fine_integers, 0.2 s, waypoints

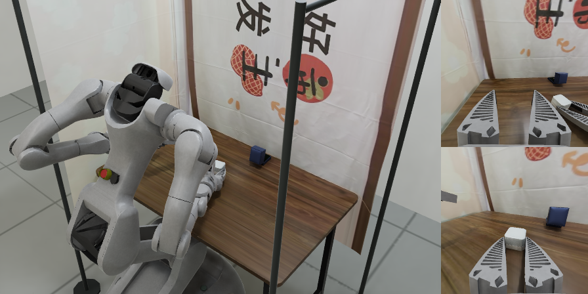R 391 49 20, 84 45 -31, 47 -88 -2, 53. L 353 256 129, 93 -5 -37, -6 -100 -1, 99. Camera -836 -997 1244, 63 53 -56, 64 -77 0
39095,4939,1974,-22648,-5462,-16336,5300,35310,25569,12931,25725,-775,17532,9927

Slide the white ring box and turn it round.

39410,4420,2070,-21121,-7988,-15298,4717,35314,25561,12918,25735,-783,17528,10088
